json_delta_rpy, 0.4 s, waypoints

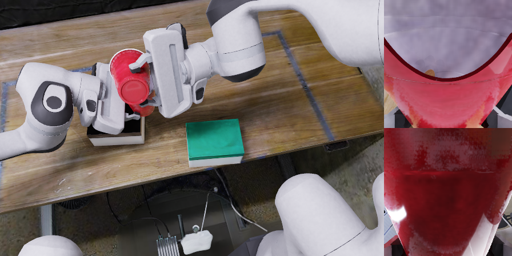R 388 22 354, -31 94 14, -44 -1 -90, 68. L 469 49 168, -15 -85 -50, -99 17 0, 66. Camera -3 0 882, 45 -11 -89, -23 -97 0

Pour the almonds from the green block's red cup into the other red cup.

{"right": {"position": {"x": 20.4, "y": -1.8, "z": 4.5}, "rotation": {"roll": 0.5, "pitch": 8.4, "yaw": -0.1}, "grip": 0.82}, "left": {"position": {"x": 0.8, "y": -0.2, "z": 0.4}, "rotation": {"roll": -0.2, "pitch": 0.0, "yaw": 0.0}, "grip": 0.79}}
